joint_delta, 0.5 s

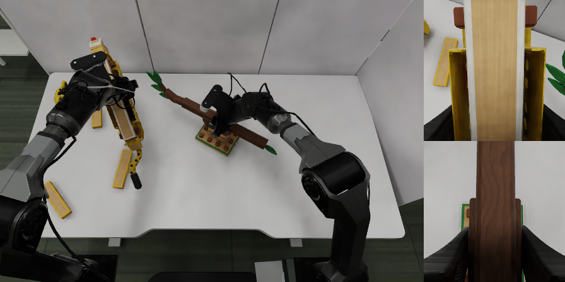R joints 27 123 -92 22 40 -47, 435 -18 110, 27 44 -86, 87 -48 3, 41. L joints -14 96 -81 20 48 -46, 438 257 231, 55 12 -83, 36 -93 11, 63. Camera 4 -2 856, 43 -1 -90, 2 -100 2

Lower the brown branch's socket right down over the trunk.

R500501508506491493524 L500500500500500500460
